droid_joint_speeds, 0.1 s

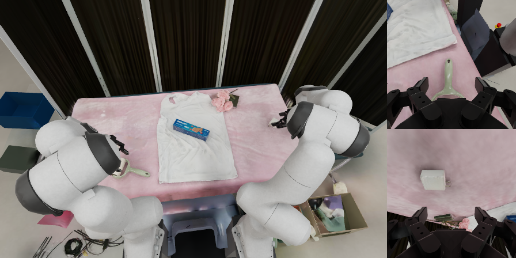R joints -40 27 8 -118 57 135 9, 562 -472 100, 43 49 -76, -75 66 1, 85. L joints 11 -8 22 -151 -22 117 107, 302 352 150, -14 -53 -84, -97 26 0, 85. Camera -185 11 1142, 56 -1 -83, -3 -100 -1

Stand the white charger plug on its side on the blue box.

[-0.14, 0.15, -0.01, 0.20, 0.03, -0.14, -0.08, 0.00, 0.00, -0.01, 0.00, -0.01, 0.00, 0.00, 0.00, 0.00]
